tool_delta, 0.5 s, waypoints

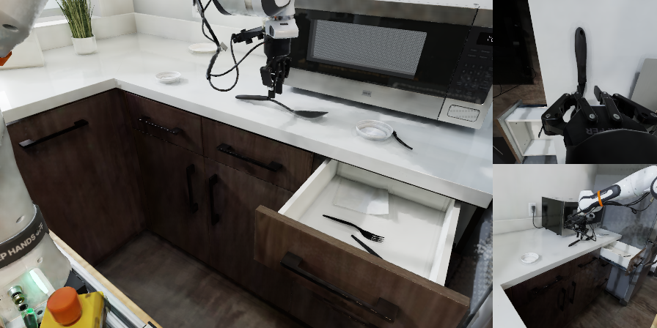R 93 351 938, 3 100 1, 57 -2 82, 38. Camera 398, 1 55 84, 100 -1 0

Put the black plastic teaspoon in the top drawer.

R501493456502501500501
